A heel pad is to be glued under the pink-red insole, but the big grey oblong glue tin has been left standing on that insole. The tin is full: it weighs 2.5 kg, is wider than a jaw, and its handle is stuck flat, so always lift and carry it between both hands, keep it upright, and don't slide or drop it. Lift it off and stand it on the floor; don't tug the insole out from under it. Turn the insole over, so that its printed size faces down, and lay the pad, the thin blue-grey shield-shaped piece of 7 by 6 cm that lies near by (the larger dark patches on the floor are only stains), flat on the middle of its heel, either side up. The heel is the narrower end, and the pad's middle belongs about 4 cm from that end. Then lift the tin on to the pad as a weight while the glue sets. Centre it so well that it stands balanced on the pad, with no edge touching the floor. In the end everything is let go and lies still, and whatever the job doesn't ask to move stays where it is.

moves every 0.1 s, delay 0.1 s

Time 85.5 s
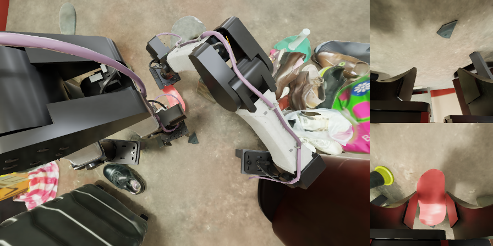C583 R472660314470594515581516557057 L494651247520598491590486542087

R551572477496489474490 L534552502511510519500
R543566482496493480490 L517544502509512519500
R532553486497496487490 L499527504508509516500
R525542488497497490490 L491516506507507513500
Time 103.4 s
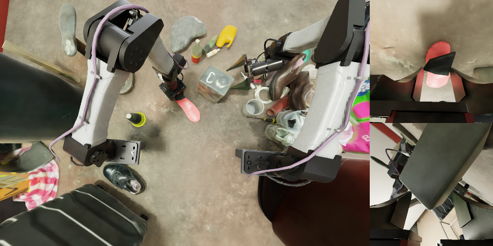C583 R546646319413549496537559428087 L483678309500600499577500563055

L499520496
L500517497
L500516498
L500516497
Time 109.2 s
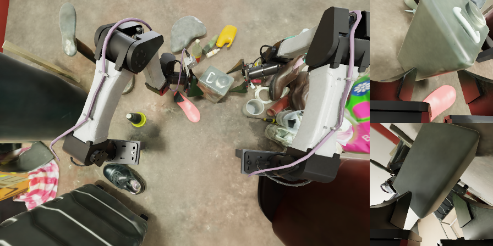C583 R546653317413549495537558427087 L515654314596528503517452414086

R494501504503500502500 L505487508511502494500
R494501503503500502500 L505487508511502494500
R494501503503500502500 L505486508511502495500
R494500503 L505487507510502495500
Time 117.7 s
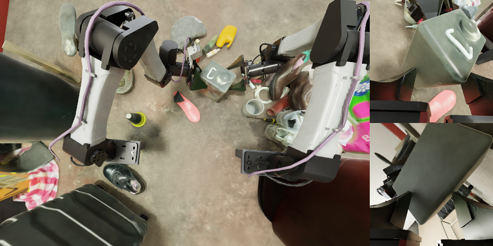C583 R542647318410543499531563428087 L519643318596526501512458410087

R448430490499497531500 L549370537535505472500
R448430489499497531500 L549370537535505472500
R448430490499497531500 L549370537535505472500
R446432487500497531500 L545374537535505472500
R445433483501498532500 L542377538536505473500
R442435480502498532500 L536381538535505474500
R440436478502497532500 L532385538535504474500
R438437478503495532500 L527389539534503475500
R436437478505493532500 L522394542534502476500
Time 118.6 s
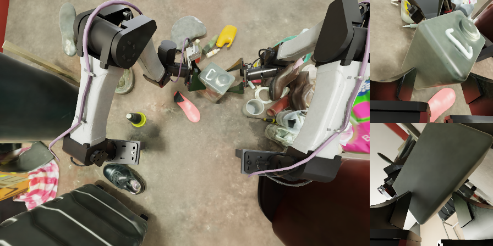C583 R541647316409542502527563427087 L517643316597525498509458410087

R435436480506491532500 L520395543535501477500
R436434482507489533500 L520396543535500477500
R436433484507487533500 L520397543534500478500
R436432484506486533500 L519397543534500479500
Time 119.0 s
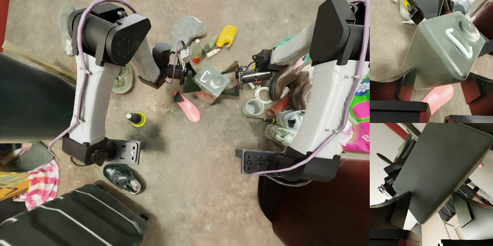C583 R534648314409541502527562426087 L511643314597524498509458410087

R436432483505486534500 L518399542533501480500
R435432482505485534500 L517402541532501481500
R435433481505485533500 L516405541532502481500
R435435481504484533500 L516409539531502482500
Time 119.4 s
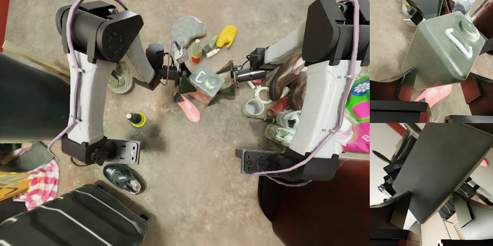C583 R529647314408539498528562427087 L505642314597525501511457410087

R435436479504484533500 L515412537531503482500
R435436478504483533500 L515414535530504483500
R435438475503483533500 L514417532529505483500
R434439475503482533500 L513419530528506484500
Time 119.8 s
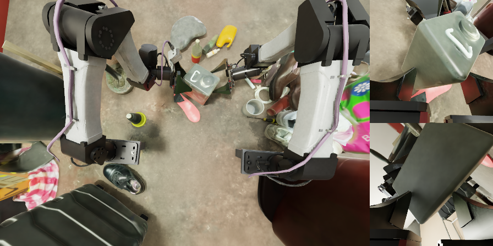C583 R523646314408539494531562428087 L500641314597525504515457411087

R434439473503482533500 L512422529528507484500
R433440472503481533500 L510424528528507484500
R433440469503481533500 L509427527527507485500
R433440467504480533500 L508429527527506485500
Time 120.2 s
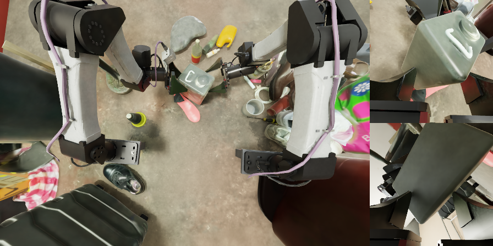C583 R517645315408539490534562429087 L494641313597525507518457412087

R433440466504479534500 L507431527527506486500
R433439464504478534500 L506433527527505486500
R433439464505478534500 L505435528527505487500
R433438462505477534500 L503437527527505487500
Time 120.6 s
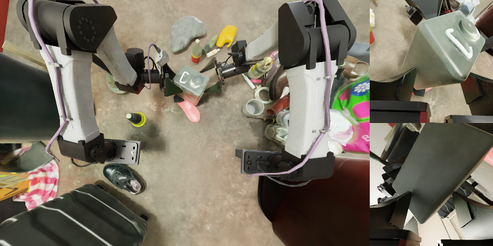C583 R511645314409539486537562431087 L488641312596525511521457412087

R432438460504477534500 L502439526526505488500
R432438459505476535500 L500441527525505488500
R431438458505476535500 L499443527524505489500
R431438458505475535500 L498445527524504489500
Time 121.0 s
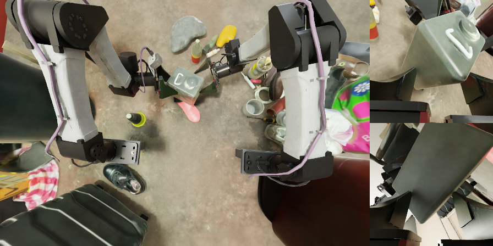C583 R506645313410539483540562432087 L483641310596524514524457413087

R431438457506474535500 L497446526523504490500
R432438455506473534500 L497448525523504490500
R433438453505473534500 L497449524522505491500
R434438451505473534500 L498451523521505491500
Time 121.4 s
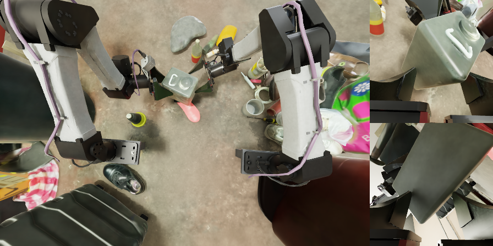C583 R500644313410540480543563435087 L477640309595523519527459413087

R436439449505473534500 L499452523520506491500
R438440448504473534500 L501454523520506491500
R440440449504474534500 L503453524520506492500
R442440449505474534500 L505454525520506492500
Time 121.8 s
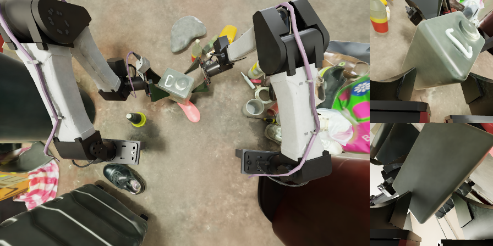C583 R496644313411541479544564437087 L473640308595523522529460413087

R445440449504474534500 L507454525520506492500
R447439448504474534500 L510453525520507492500
R448439448504474534500 L511453526520508492500
R448439448504474534500 L511453526520508492500
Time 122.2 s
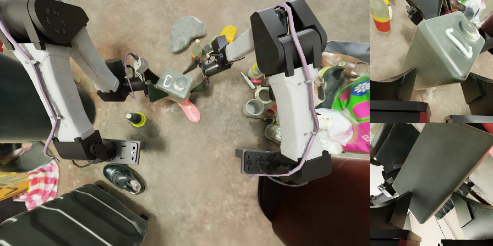C583 R495644313411541479544564438087 L472640308595523523531460414087

R449439448503474534500 L511453526520508492500
R449439448503474534500 L511453526520508492500
R448439448503474534500 L511453526520508492500
R448439448503474534500 L511453526520508492500
R449441446503474534500 L512455525519510492500
R449443444503475533500 L514457524518512492500
R449446443503475533500 L516460523518514491500
R450448441502475532500 L518462523517516491500
R451448442502475532500 L520462524518517489500
R451447442502475532500 L522461525518518488500
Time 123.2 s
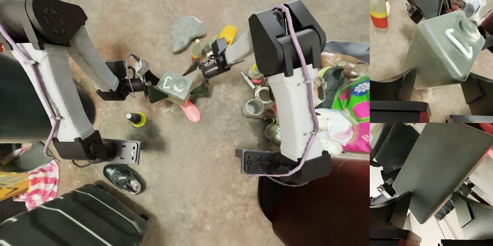C583 R495646312411542481544564437087 L472642307594526520529459414087

R451445442502474533500 L521460525519516487500
R450444441502473534500 L519462524519515486500
R450444440503472534500 L518463524519513486500
R450445439503471533500 L517466523519512485500
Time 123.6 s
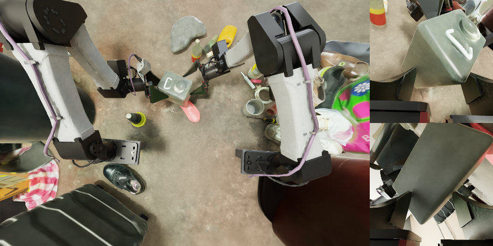C583 R495648312411543484543564436087 L472644307594528519529459414087

R451446437502470532500 L516469522519511485500
R451446436502470532500 L515471522519510485500
R451446436502470532500 L513471522518509486500
R451446437502470531500 L512471523518508487500
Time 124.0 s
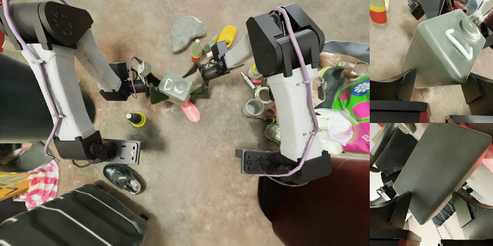C583 R495650312413546485545564437087 L472646306594527520530459414087

R455449443500472531500 L512469524518509488500
R459453450500475531500 L513467524518509490500
R465464456499478527500 L512471522516508493500
R471476463498482523500 L510477521514506496500
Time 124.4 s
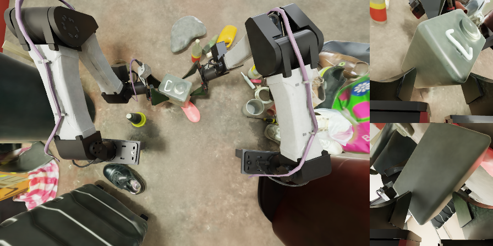C583 R495651312414548485546563438087 L472648306594526522531459415087

R478485467498484518500 L506484518509502499500
R485493472498487513500 L502490515503499501500
R490496478499490510500 L498494511498497502500
R496500483500492507500 L495499506494495504500
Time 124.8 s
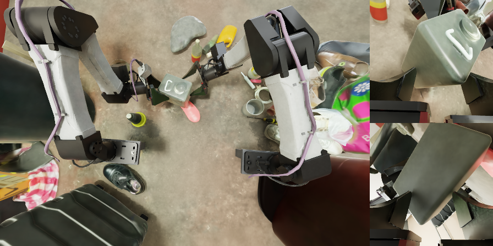C583 R495652312413546483546564438087 L472648306593528522533457416087

R500502489499495507500 L496501500495493507500
R504503496498497508500 L497502495496492510500
R509504499496497509500 L494501490500492513500
R513503504495497509500 L491501487502493514500
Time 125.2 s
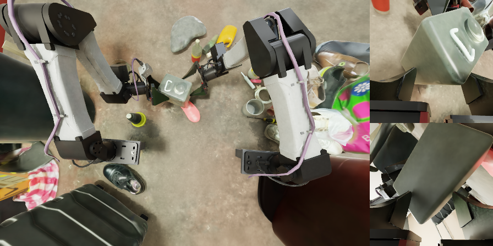C583 R495652312411542480544565438087 L471649305589536527541457420087

R519503509496498506500 L486501483502496510500
R525502513497500504500 L481503479500498506500
R523500511498501502500 L485505478498500503500
R520499511 L489506477496501501500
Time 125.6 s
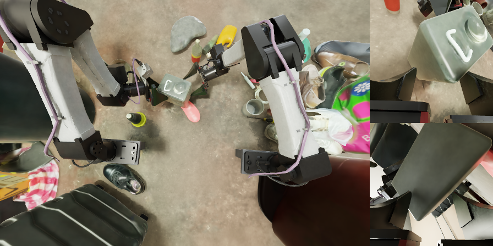C583 R497653313410537475544565437087 L467647306585541534549466420087

R513498508 L496506475494502500500
R510499507 L498506474493502500500
R509500508501503501500 L499506474493502500500
R508500509501503501500 L499506474492502499500
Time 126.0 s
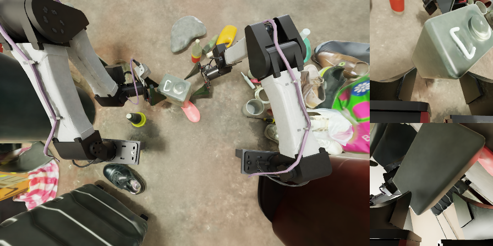C583 R499653312410536474544564437087 L467647306584542534549467419087

R508500509501503501500 L499505477493502499500
R506501507 L499505483494502499500
R503501504 L501503486495502499500
R500500502 L502502489496502498500
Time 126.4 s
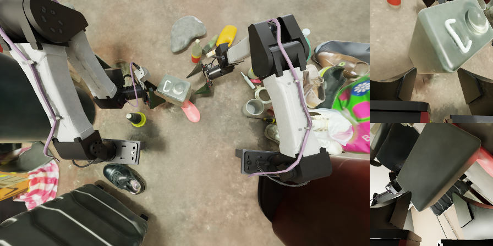C583 R501653314410536477542564436087 L466649302584544533549465420087

R498500501 L502501492497501498500
R498500502 L502500495
R498500501 L501501497
R498500501 L501501498
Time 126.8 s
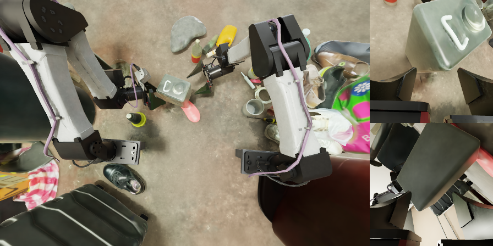C583 R501653314410536477542564436087 L466648301585543531548463420087

L501501498
L500502498
L500502499
hold
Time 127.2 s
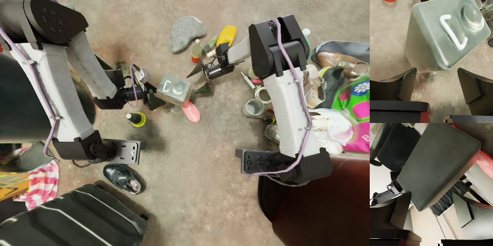C583 R501653315409536478541565437087 L466649300585543530547463420087

hold
hold
hold
hold
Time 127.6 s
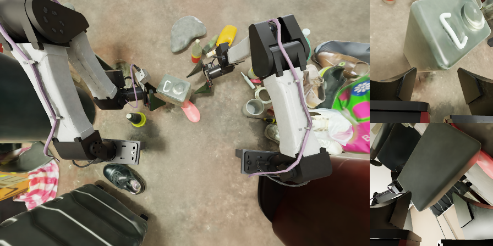C583 R501653315409536478541565436087 L466649300585543530548462421087

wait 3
R503497500 L498497501
R505495501 L495494500
R509488502 L490486499
R513481502 L486479496
R519470505 L483467496
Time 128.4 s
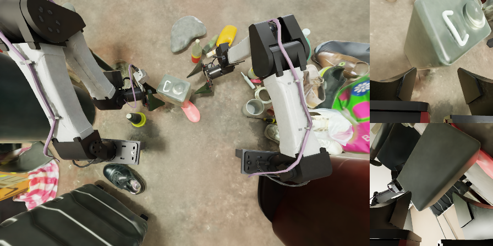C583 R502653314409536477542565436087 L463647299584544532550460423087

R522458508 L482461495502503500500
R522447510 L484460490501503500500
R520439511503499500500 L487462484498504500500
R517443508503498500500 L492468479496504499500
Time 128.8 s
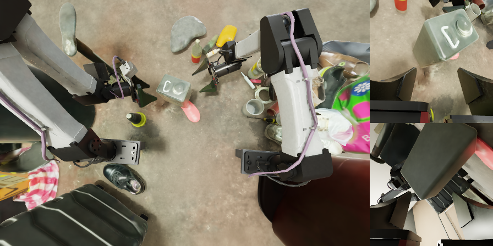C583 R508646316409535478541564435087 L457636302583543535551466421087

R515450502 L494471479495504499500
R512463498 L497479481496504499500
R509470497 L499484484496503498500
R506476498 L501489487497503498500
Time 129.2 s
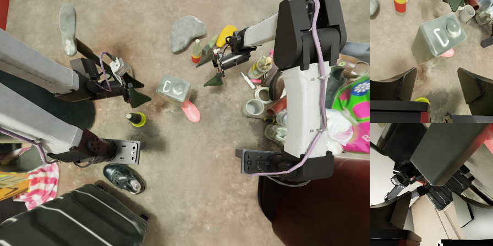C583 R511636318409535478541565436087 L454628298584544533550464421087

R505479500 L502492491498503499500
R504480501 L501492496
R504481502 L501492499
R504481503 L500492501
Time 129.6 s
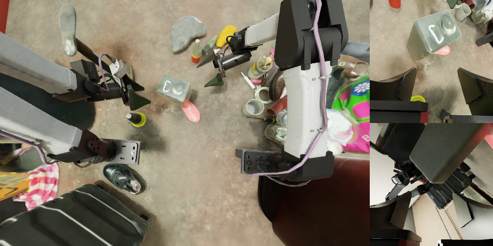C583 R512635317409535477541565436087 L454628295584544530549461422087

R504481503 L500492503
R503483503 L500493503
R502490501 L500495503
R502499497 L500498502
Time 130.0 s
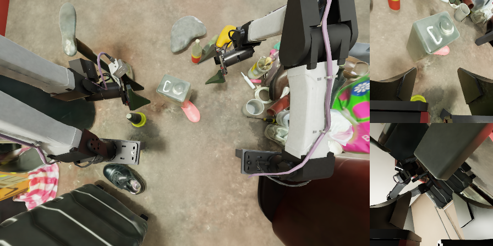C583 R512630318409535478541566437087 L454627296585544530548462421087

R501505495
R501506496
R500504499
R500503500
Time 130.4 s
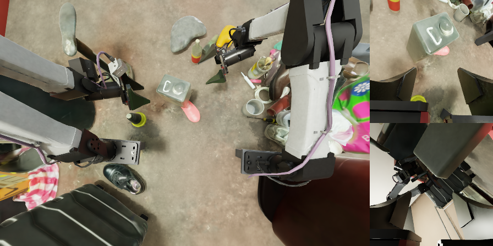C583 R513630318410536477542565437087 L454626296585543530547462421087

R500503500
R500503500
R500503500
R500503500
R500503500
R500503500
R500502500
R500502500
R500502500
R500502500
R500502500
R500502500
R500502500
R500502500
R500502500
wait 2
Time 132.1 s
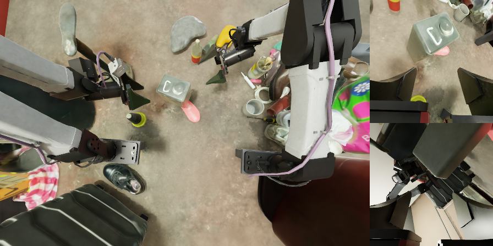C583 R513630317410536477542565437087 L454626296585543530547462421087

hold
hold
hold
hold
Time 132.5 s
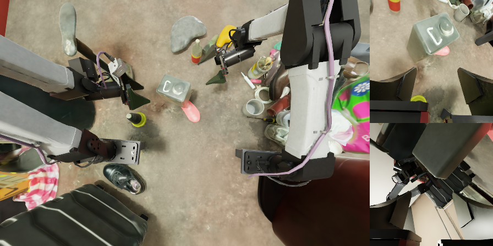C583 R513630317410536477542565437087 L454626296585543530547462420087

hold
hold
hold
hold
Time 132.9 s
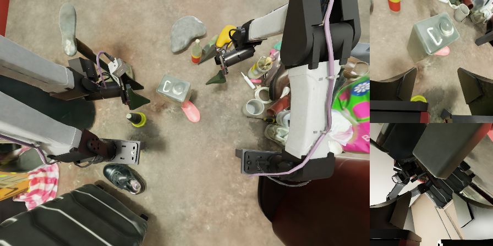C583 R513630317410536477542565437087 L454626296585543530547462420087

done
